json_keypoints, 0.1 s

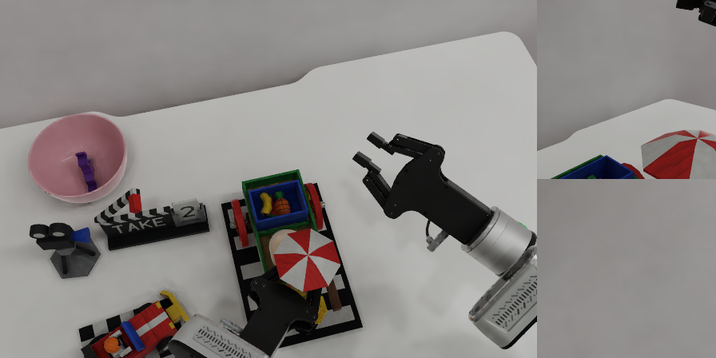R 376 -115 290, 76 63 16, 38 -63 68, 20. L 314 -30 125, 68 -68 -27, -71 -71 0, 19. Camera 111 68 804, 45 -11 -89, -25 -97 0
{"right": {"points": [284.5, -190.4, 270.9, 368.6, -102.6, 275.9, 383.9, -128.1, 303.1]}, "left": {"points": [232.4, 52.0, 157.3, 300.0, -43.8, 125.1, 328.0, -15.9, 125.1]}}

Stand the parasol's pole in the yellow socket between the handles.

{"right": {"points": [284.5, -190.4, 270.8, 361.0, -90.0, 262.5, 391.4, -140.6, 316.5]}, "left": {"points": [214.8, 69.7, 164.0, 267.9, -40.4, 131.7, 324.6, 16.0, 131.8]}}
